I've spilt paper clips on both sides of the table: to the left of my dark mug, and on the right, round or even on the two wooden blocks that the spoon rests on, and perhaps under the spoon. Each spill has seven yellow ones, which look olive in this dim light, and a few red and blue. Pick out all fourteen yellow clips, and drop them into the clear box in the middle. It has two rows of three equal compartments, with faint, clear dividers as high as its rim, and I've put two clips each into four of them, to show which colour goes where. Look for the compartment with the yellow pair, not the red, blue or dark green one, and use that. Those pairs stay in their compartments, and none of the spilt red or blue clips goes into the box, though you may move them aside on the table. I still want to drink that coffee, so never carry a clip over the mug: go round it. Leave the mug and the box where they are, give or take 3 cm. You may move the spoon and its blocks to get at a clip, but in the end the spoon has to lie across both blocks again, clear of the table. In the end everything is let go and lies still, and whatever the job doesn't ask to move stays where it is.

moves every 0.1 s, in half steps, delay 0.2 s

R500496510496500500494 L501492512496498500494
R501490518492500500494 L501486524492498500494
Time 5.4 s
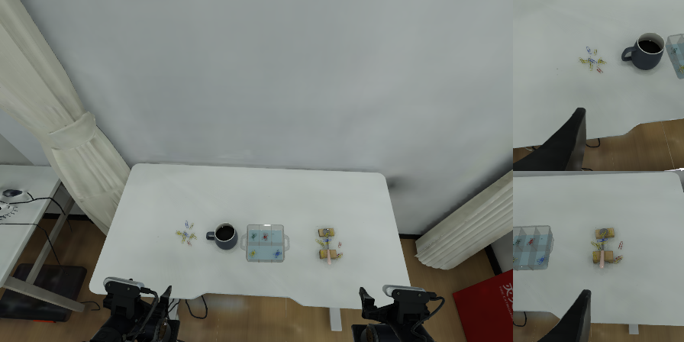C555 R579699296495567574600507501100 L431698297512566574599501484100

R502484548482502499480 L503474564482496501480
R505474574478504499482 L504460598478494501483
R507478604474504497472 L508470638472492501473
R509488620472504497480 L509486660470490501480
R510510628472504495474 L512518668470490501474
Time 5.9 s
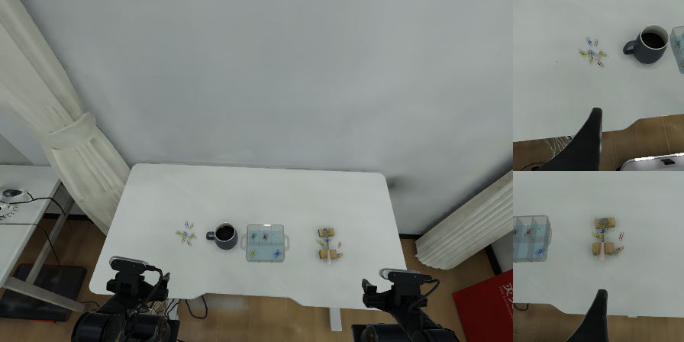C555 R579698304495578563600507499067 L431696310509578562599499486068

R510526628474502495482 L514540668472492501482
R508544622476502497477 L515568657474494501477
R509556616476502497484 L515584649476494503484
R509570606478502497484 L512604634478494503484
R511578600478502497491 L511618622478494503490
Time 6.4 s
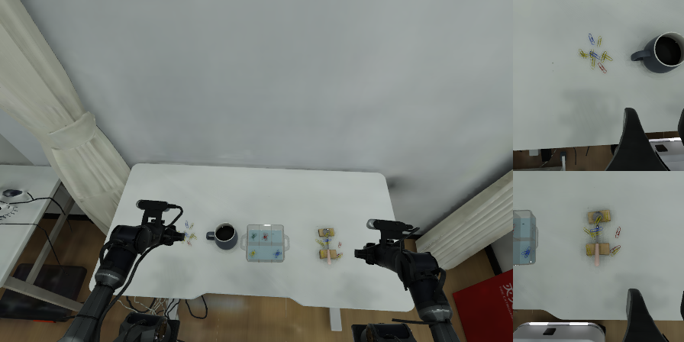C555 R580706328497591542600505497027 L435707341505592540600498491028

R512590590480502497500 L511630606480494503500
R512594582480502497500 L510640594480496503500
R513602571482502497500 L507648576480496503500
R513608563482502499500 L507654564482496503500
R512602551484500499500 L506644546484496501500
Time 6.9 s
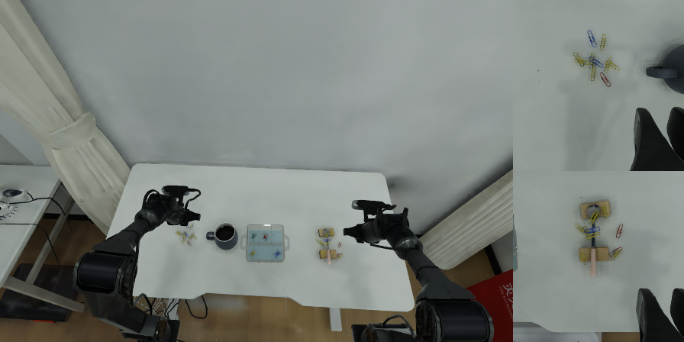C555 R581726344499597523600502495019 L437737360502598521600500494018

R510596544486500499500 L506632536486496501500
R507570532492500498500 L503596524492498500500
R507548522496500498500 L501566518496498500500
R507524516 L499532514
R507508514 L499512514
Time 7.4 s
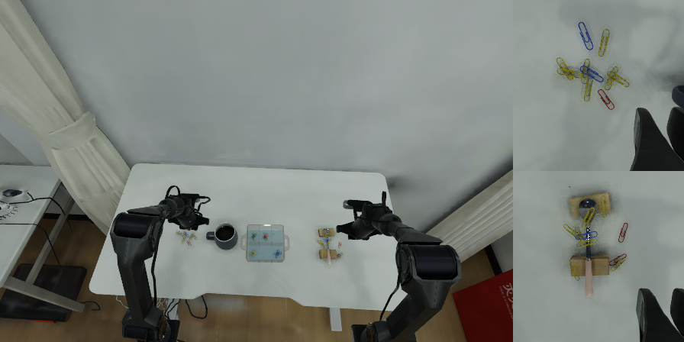C555 R582745350499599512600502495019 L438763364500600509600500495018

R507502512 L499502512
R506500510 L499500512
R506502510 L498500508
R506500510
R504500508
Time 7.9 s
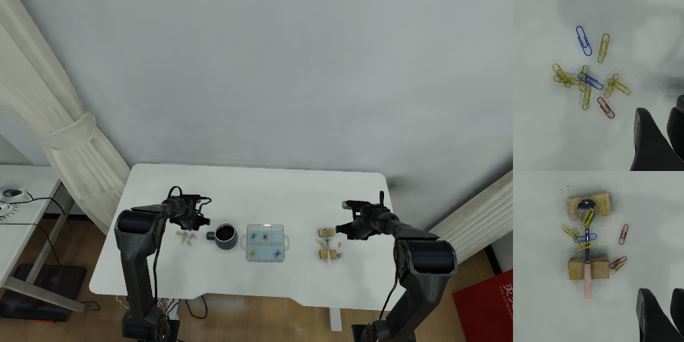C555 R582746351499599512600501495019 L438764366500599510600500495018

R502500504
hold
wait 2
R492508504498492500500 L494504510496504502500
R482514507496484498500 L489508521492508502500
R461530516492464496500 L474520541480520503509
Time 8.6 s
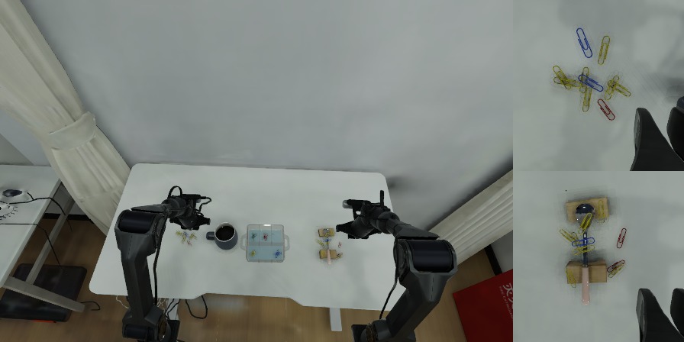C555 R582746352500599512600501495019 L438764367500599511600500495018

R439542523490444494500 L462528554470530503509
R423554527486428495510 L464540550474532503505
R417560526484420495510 L472548535482528501500
R415564524484418495505 L487548513488518499500
R415564522482418497500 L498542498492512498500
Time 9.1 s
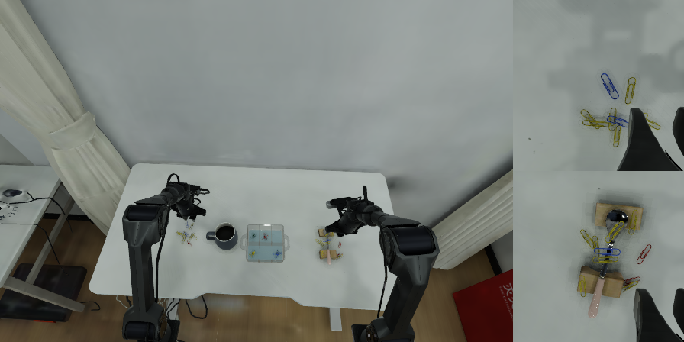C555 R571755359499600507595499530028 L430771379498600500598502479027

R429566515486424497500 L506524492494506496500
R444566509490430498500 L508510494
R466554500492456500500 L506500496
R482542497496476500500 L506498498
R490520496498492502500 L506498496
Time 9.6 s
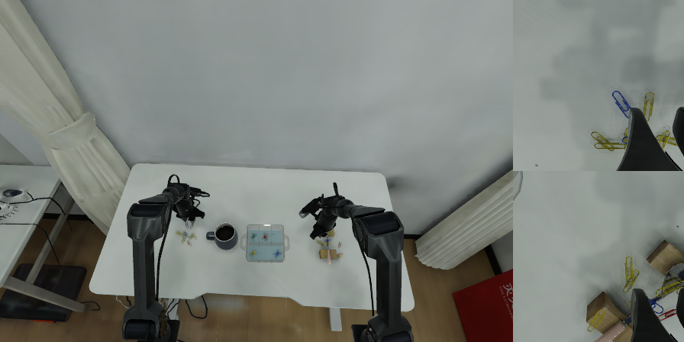C555 R559770362501600498568501573028 L430777380498600497597501474027

R492508498 L506498496
R492500498 L506498496
R492498498 L504498498
R492498498
R492498498
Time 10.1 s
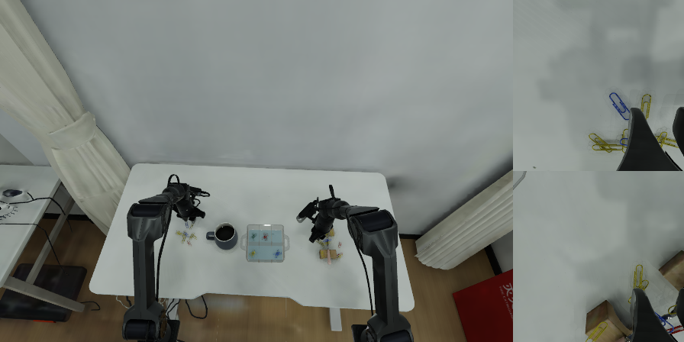C555 R559772362501600498566501575028 L430777380499600497597500474027

R494498496
R496500498
hold
hold
hold
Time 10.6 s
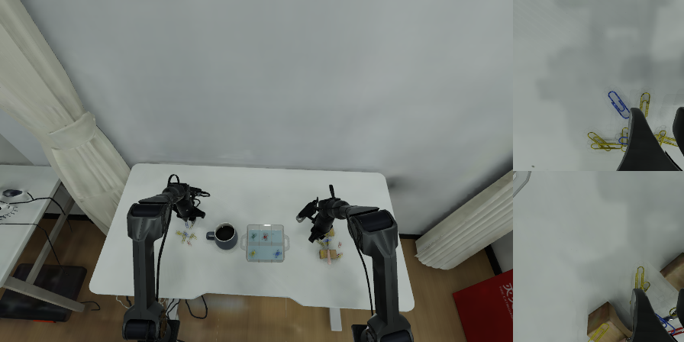C555 R558772362500600498566502575028 L430777379499600497597500474027

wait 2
R498504496498500500491 L500506498500500500491
R498510494498500500491 L500510498500500500491
R498510494498500500495 L500510498500500500495
R498512494 L502514498
R498514494 L502520496
R498514496 L502522494
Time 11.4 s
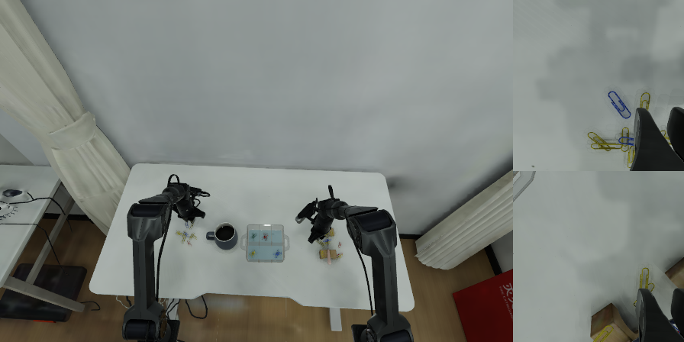C555 R557773361500600497566503575020 L430777379499600496597500474018

R500518496 L502522496
R500520496 L502524498
R502518496 L502524496
R502518496 L502524496
R502518498500502498500 L500522498
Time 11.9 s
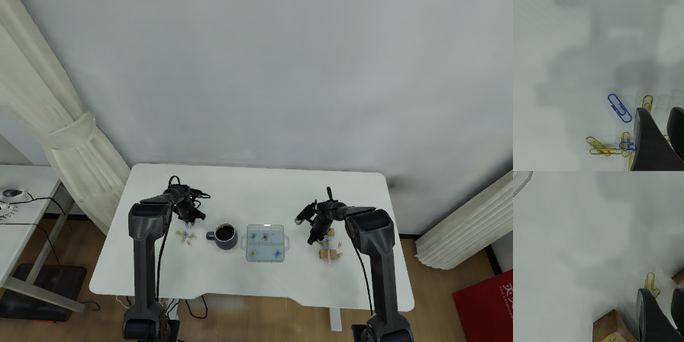C555 R557776361500600497566503575020 L430780379499600496597499474018

R502518498 L500520498
R500518498 L500518498
R500518502 L500516500
R502516504 L500516500
R502516504504502500500 L500516500
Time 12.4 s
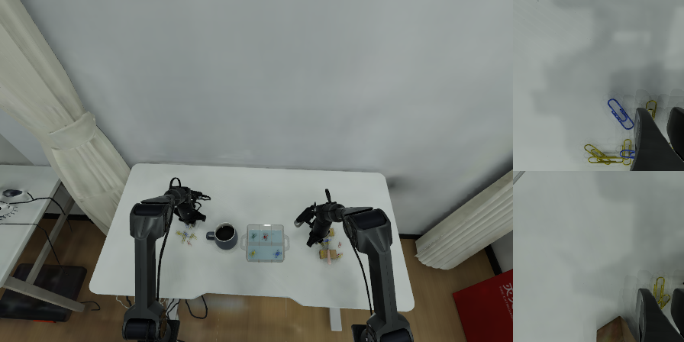C555 R557780360500600496566503575020 L430782378500600495597499474018

R502516504 L500516502
R502512504 L500512502
R504512500 L500512502
R504512500 L500514504
R504512500 L500516504
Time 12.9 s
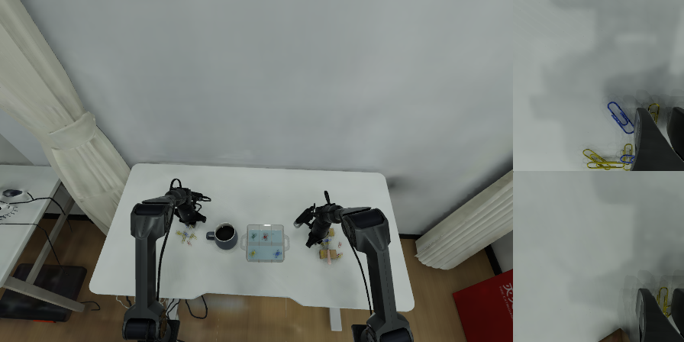C555 R557782360499600497566503575020 L430784378500600495597499474018

R504512502 L500516504
R502512502 L500514504
R502512504 L500516504
R502510504504502500500 L500518502504500502500
R502514504 L500520502
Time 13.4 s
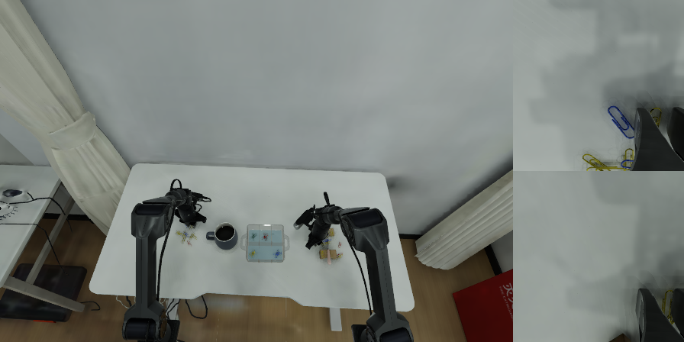C555 R557784360499600497567503575019 L430785378500600495597499474018

R500500500500500500500 L500500500500500500500
R500500500
hold
hold
hold
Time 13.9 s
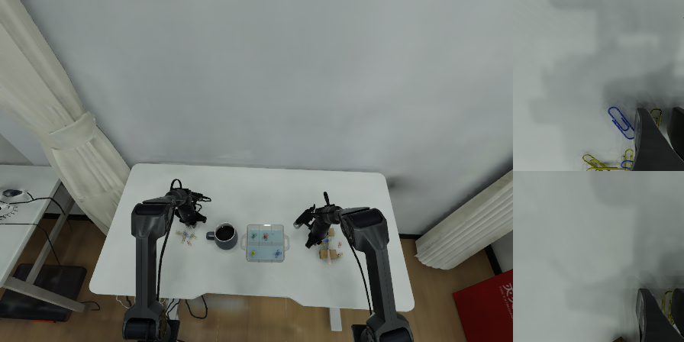C555 R556784361499600498567502574019 L430785378500600495597499474018

R506504498
R510506498500502498500
R508508498
R506510496
R506512496
R506516496500500500500
R506518496
R500500500
hold
R502500498
hold
R504504500500500500481 L500506500500500500482
R504508500500500500481 L500508500500500500482
R504508498500500500494 L500508498500500500494
R502506500 L500508498500500500494
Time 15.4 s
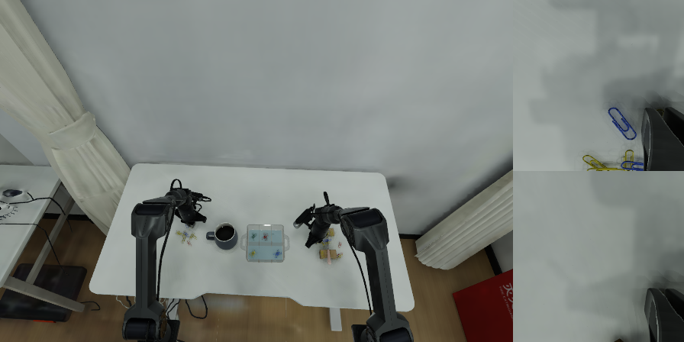C555 R556784361499600498567502574000 L430785378500600495597499474007

R502498500 L500500498498500500494
R502492500 L500490498
R492494502 L500470498
R482494505504500502500 L500450498
R478486509506500502500 L500444500
R478480509506502502500 L500448498496500500494
R484458509 L500468494
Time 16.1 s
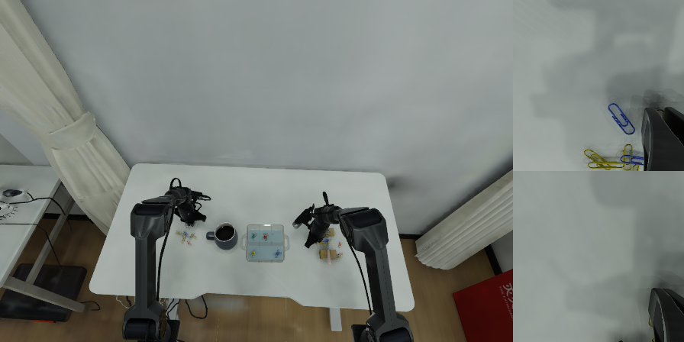C555 R555784361499600498566502575000 L430780379500600496597500474007

R492438508502504500500 L500480492
R498438506 L500484498
R502450498 L500484502
R502468498 L500484502
R502482498 L500484502
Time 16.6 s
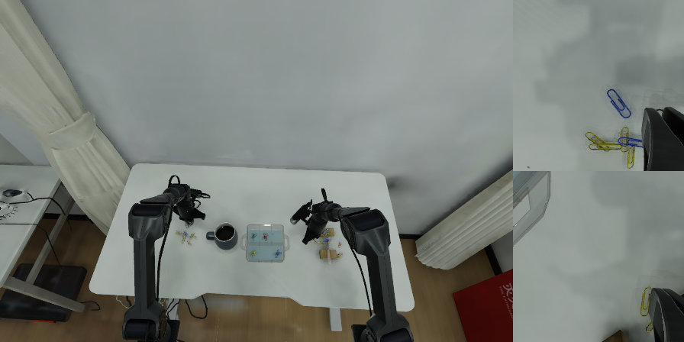C555 R553776363499600500566501575000 L430778378499600494597499474007

R502488498 L500486502
R502490498 L500490502
R502490498 L500496502
R502492498
R502494498
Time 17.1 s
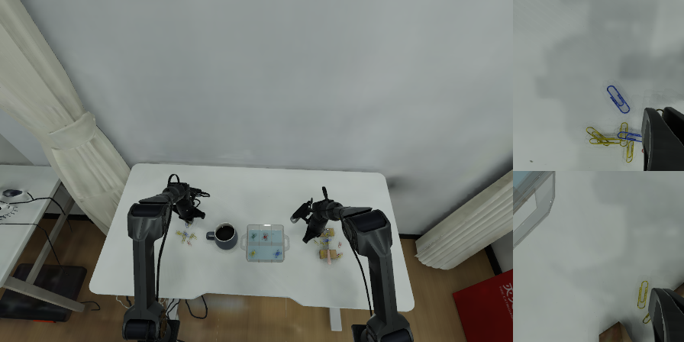C555 R553774363499600500566501575000 L430776378499600494597499474007

R502498498
R502500496
hold
hold
hold
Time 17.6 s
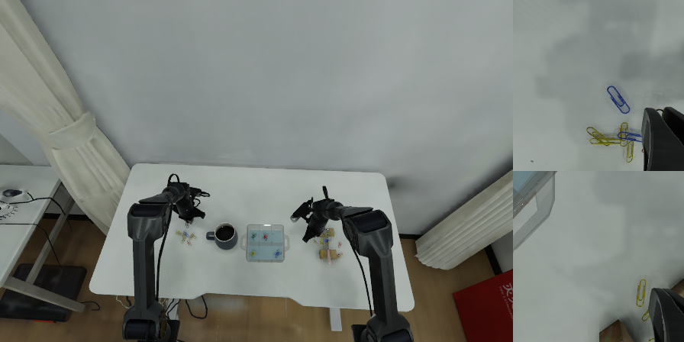C555 R553773363499600500567501574000 L430776378499600494597499474007

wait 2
R500486500 L506494490
R500472500498502498500 L509488480
R506460496496504498533 L520472449500496500494
R510456494496504498533 L533462424502494500494
R516480493498504498523 L544466406502490500494
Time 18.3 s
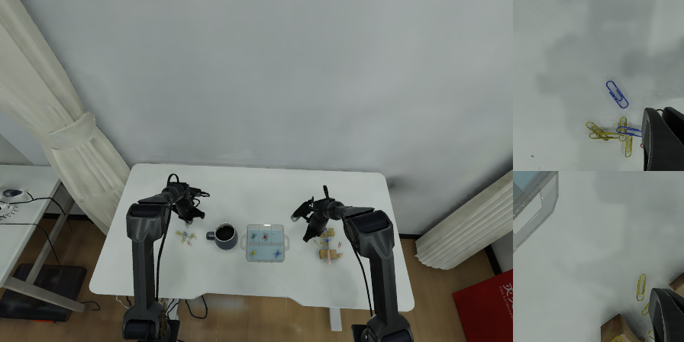C555 R553770362499600498568502573010 L431774375499600493597499474007

R520508489500506500500 L549474398504488500494
R518530489 L569488391504486502494
R512538497 L589496386504486502494
R504530506 L614502399504486502494
R504522504 L628504412506486502494
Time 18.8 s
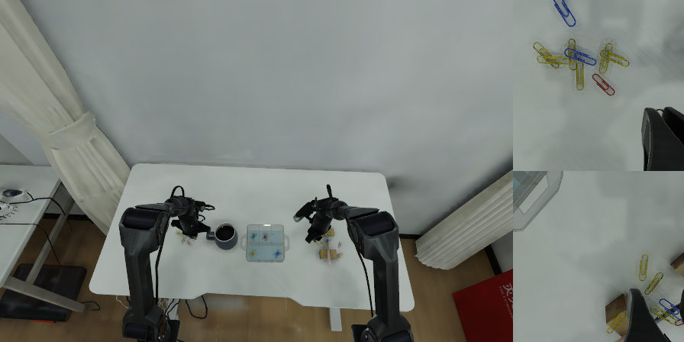C555 R555769359499600497570503572033 L443767353499600493599499483007

R504514504 L633504440506486502494
R504512504 L634502462506486500494
R504512504 L642502490504486500494
R504510504 L649506511502486502494
R504508504 L635508516500486504494
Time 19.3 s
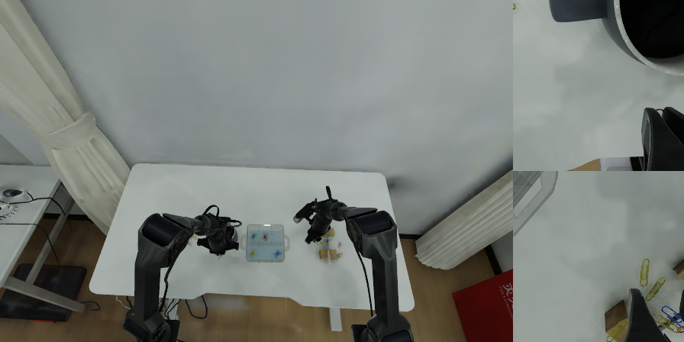C555 R555771359499600497570502571033 L471767343500600498600500492007

R502504502 L615510513498488504494
L576510507498492504494
L548512502498496504494
L522512497
L506512496
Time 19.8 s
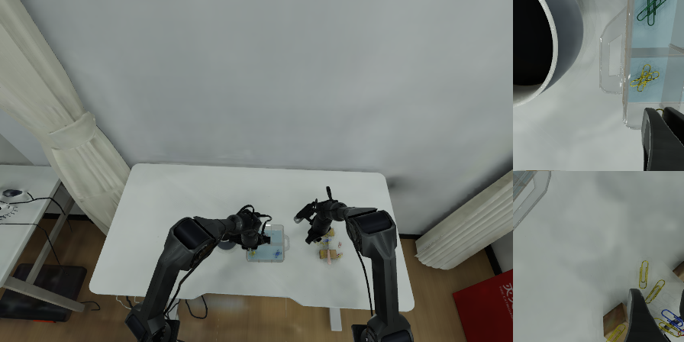C555 R555772360499600498570502571033 L494767347500600499600500499007

L500512494
L498510494
L498510494
L498510494
L498508494
L500506496
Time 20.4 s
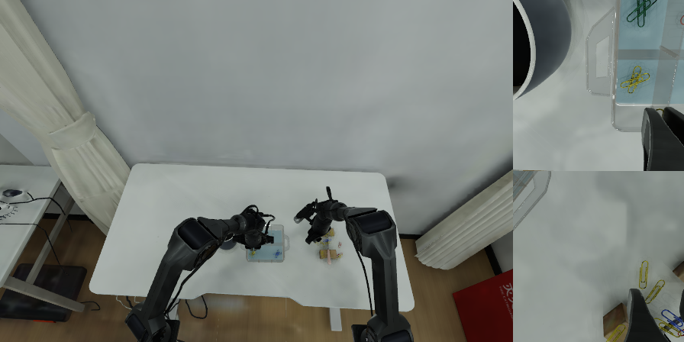C555 R555772360499600498570502571033 L495768347499600498600501499007

L498502498
L498502500
hold
hold
R498506502500500500490
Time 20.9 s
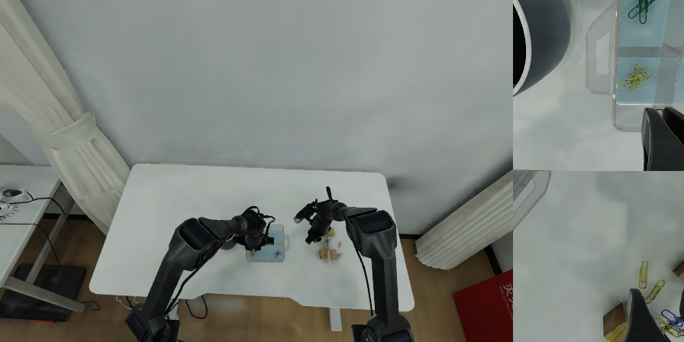C555 R555772360499600498570502571033 L495768346498600498600502499007

R498512502500500500490
R498510502502500500494
R496510506
R496512506
R496514504
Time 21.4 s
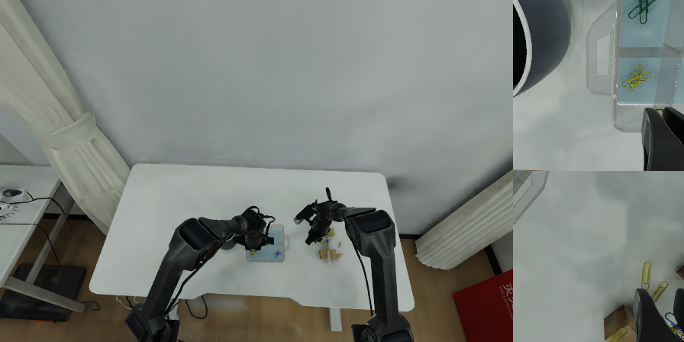C555 R556774360499600498570502571023 L495768346498600498600502499007

R496514504
R496514504
R494512506
R494512508
R494512508
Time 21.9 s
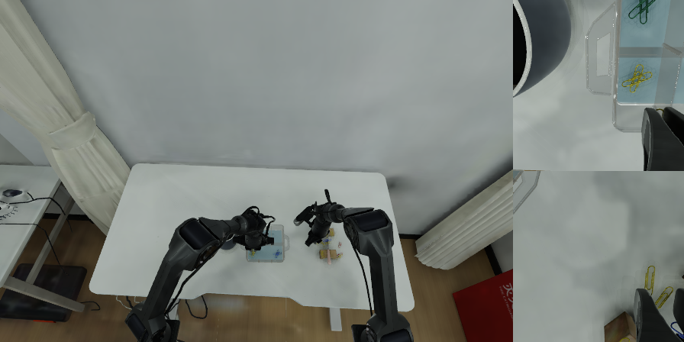C555 R556777359500600497570502571023 L495768346498600498600502499007

R494510508
R494512510506500502500
R495512512506500502500
R494512510
R496514504
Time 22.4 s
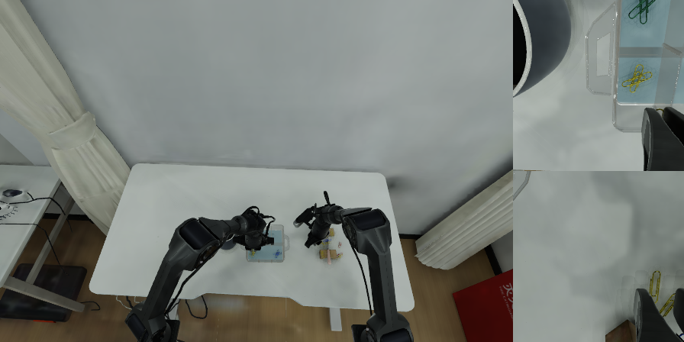C555 R556780360499600499570501571023 L495768346498600498600502499007

R496514504
R496510506
R496508506
R494506508
R494506508
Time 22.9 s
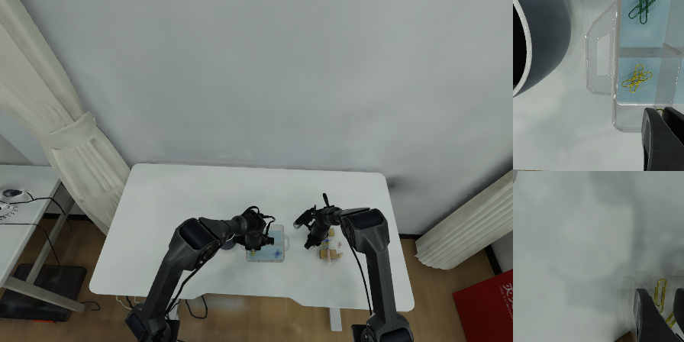C555 R556783359499600498570502571023 L495768346498600498600502499007

R494506510504500502500
R494506510
R494506510
R496506508
R500500500500500500500
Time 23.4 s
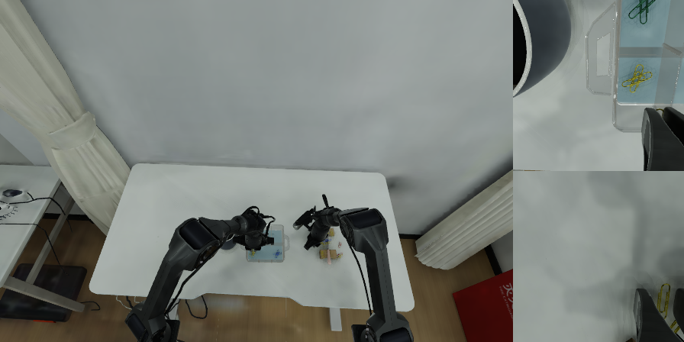C555 R556785359499600499570501571023 L495768346498600498600502499007

hold
R500498500
R500496500
hold
R500500500500500500477 L500502508
R500504500500500500477 L499504518
R500504500500500500491 L499508530
R500504500500500500493 L500510538
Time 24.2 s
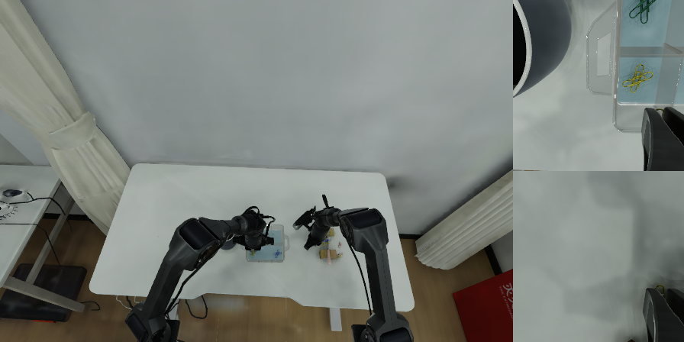C555 R556785359499600499570501571007 L495769347498600498600502499007

R500498500500500500493 L499524528
R500490500500500500493 L499536516
R500474500498500500493 L500536506
R500456500 L504530506
R498442500496500498493 L507514512504500498514
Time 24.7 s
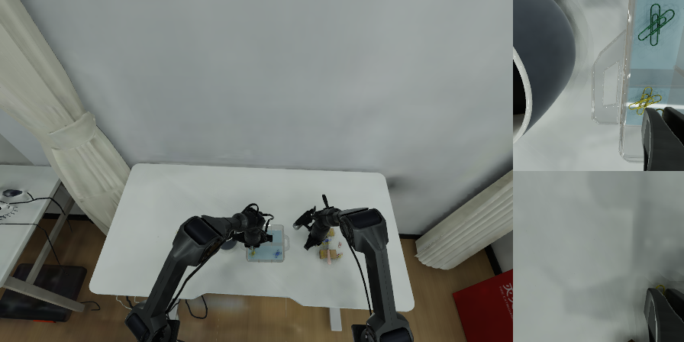C555 R556784359499600499570501571007 L494775350496600496600504500007

R498436498 L509504512504500498508
R498448498 L509496512
R498460500 L509496512
R498476500 L506482510
R496484500 L508470510
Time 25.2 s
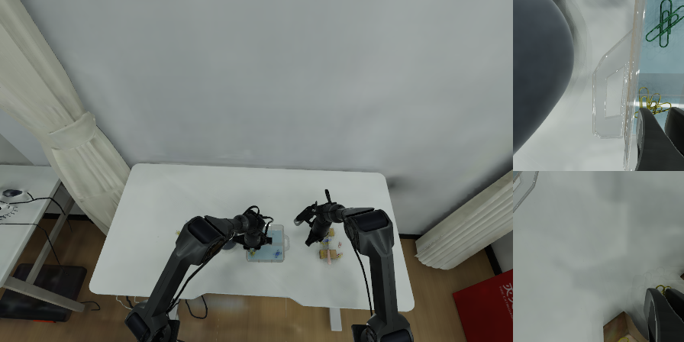C555 R556775359500600498571502571007 L494777350496600496600504499015

R496488498 L502454506
R496488500 L500440506
R496488500 L471446489502492498500
R496488500 L441464473500484500500
R498492500 L400482454498470500500
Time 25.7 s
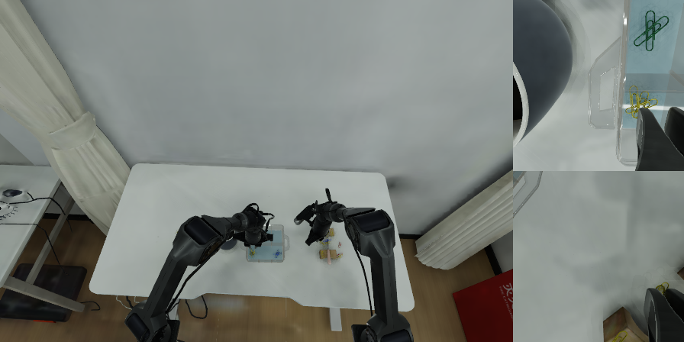C555 R556774359500600498571502571007 L494771351498600499600502499015

R498494500 L376490450500460498500
L362492464502454498500
L361492478504454498500
L363490514506454498500
L364492540506456498500
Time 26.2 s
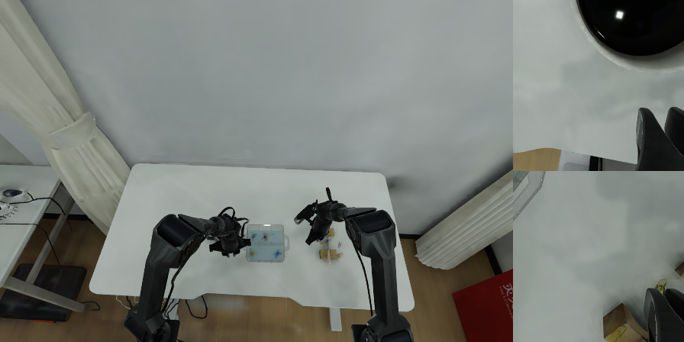C555 R556773359500600497571502571007 L469769341497600495597504524015

L363492566504454498527
L363492578504454498527
L366492590504454498514
L368494592500454498500
L378502582498456498500
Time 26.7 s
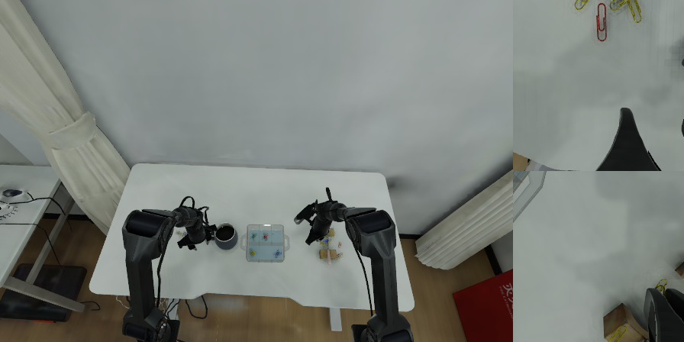C555 R556773359500600497571502571007 L440767354499600499583502555041

L389508573496458498500
L418522552496466498500
L447532534496474496500
L477536515498482496500
L492536504498488496500
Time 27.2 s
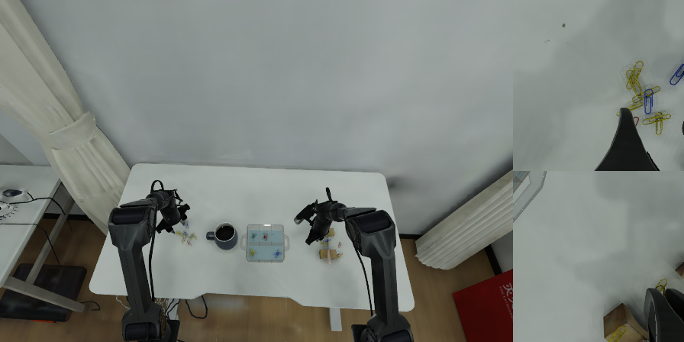C555 R556773359500600497571502571007 L418771369499600498567502574041

L500522502500492498500
L502510506502494498500
L502500510504494498500
L502498508
L502498508
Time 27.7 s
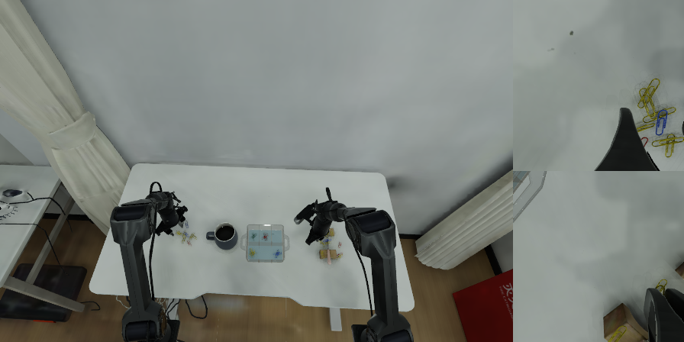C555 R556773359500600497571502571007 L417776368500600496564504577041

L502498508
L502498506
L502500504
hold
hold
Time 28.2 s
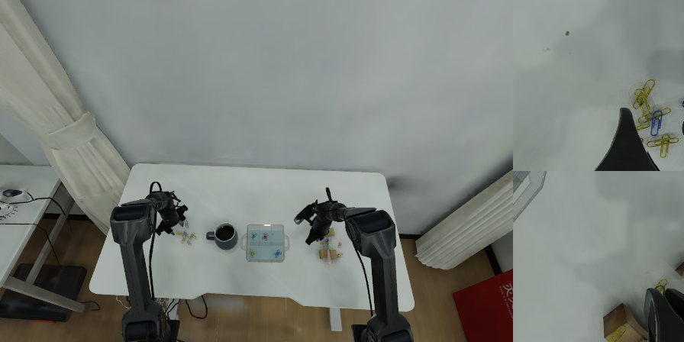C555 R556773359500600497571502571007 L417776369500600497563502578041

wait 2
R492494494 L496512500500500500491
R483488487 L494526498500498500491
R458478466500514500493 L494538498500498500495
R439472443498526500493 L496542498
R412476418498540500493 L496530500
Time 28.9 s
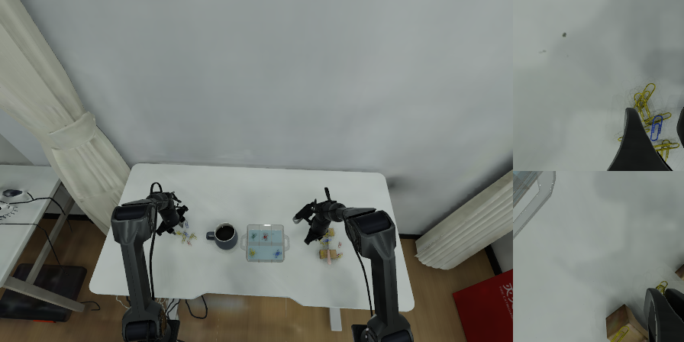C555 R553771358500600499572501570007 L417779369501600497562502578033

R394482405498550500493 L498518500
R380492403498556500493 L498508502
R374496408500556500493 L498506502
R367498430502556500493 L498506500
R364500450500556500493 L498508500502500502500
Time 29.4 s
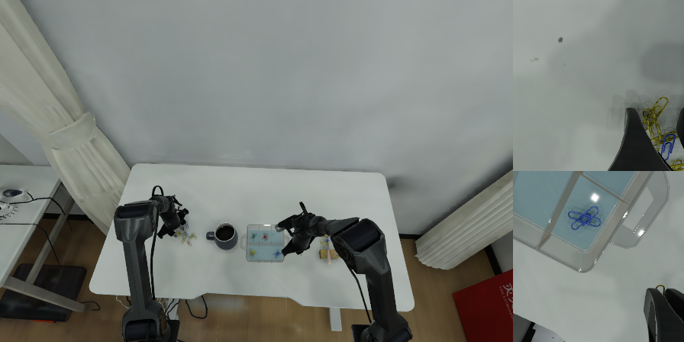C555 R530766341500600498590501544007 L417783369501600497562502578032

R369502490500552500493 L498512498
R382508513498548498493 L498518498
R408510542498544496493 L500514494
R427510559498542496493 L500510492
R456510554498528496493 L500508492498502500468
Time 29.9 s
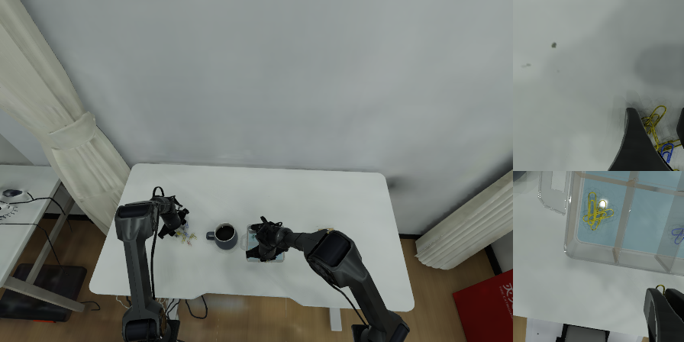C555 R502765339498600500599502511007 L417785370500600499561501579032

R478510541498516496493 L498508492498502500468
R497512522496506496493 L500508490498502500483
R505512512 L499508488496502500494
R508512506 L499500488496502500494
R508510502 L499490488496502500494
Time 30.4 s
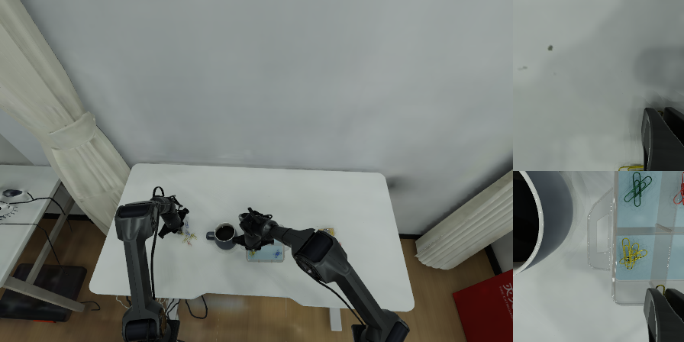C555 R495766347499600500600501498007 L417785371500600500561500579007

R506510502 L499470488494502500494
R506510502 L499450488494502500494
R506508502 L500446490494502500494
R504504502 L500452490
L500470490
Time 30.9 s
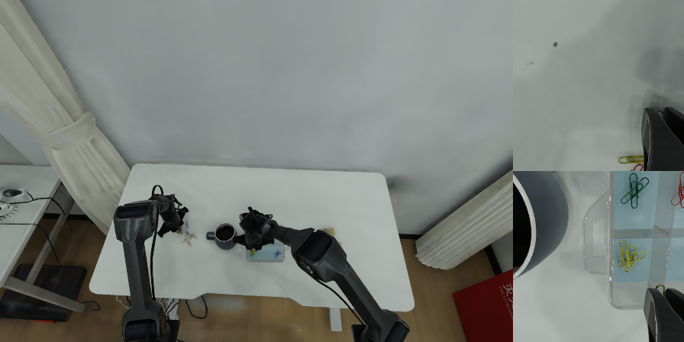C555 R496767347500600499600500498007 L417780371500600499561501579007

L500482490
L500488490
L500488492
L500490492
L500490492
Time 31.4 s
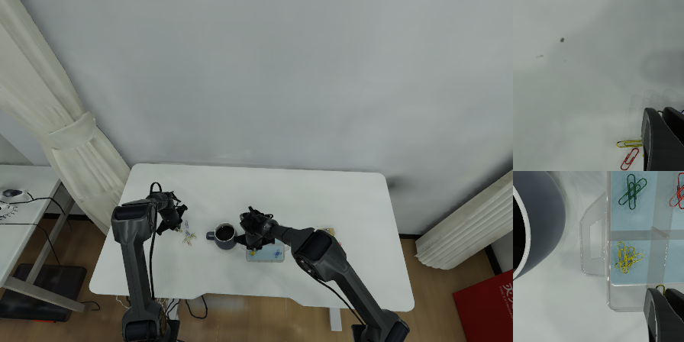C555 R496767347500600499600500498007 L417778371500600498561501579007

L500492492
L500494494
hold
hold
hold
